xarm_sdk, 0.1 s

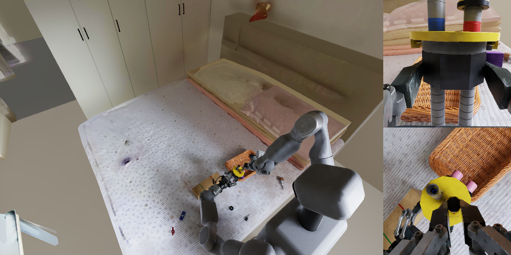R 450 -234 265, 47 -14 -87, -64 -74 -22, 16. L 481 -205 166, 6 -100 -1, -99 -6 -13, 64. Camera 41 520 1495, 56 -40 -73, -58 -81 0
right.set_servo_cartesian([449.5, -233.9, 265.0, -165.6, -25.6, -47.1])
right.set_gripper_position(153)
left.set_servo_cartesian([480.7, -205.5, 165.6, -92.4, -82.3, -174.4])
left.set_gripper_position(617)

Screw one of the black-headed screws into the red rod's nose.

right.set_servo_cartesian([449.6, -233.8, 262.8, -165.6, -25.6, -47.1])
right.set_gripper_position(0)
left.set_servo_cartesian([480.7, -205.5, 165.6, -92.1, -82.3, -174.8])
left.set_gripper_position(429)
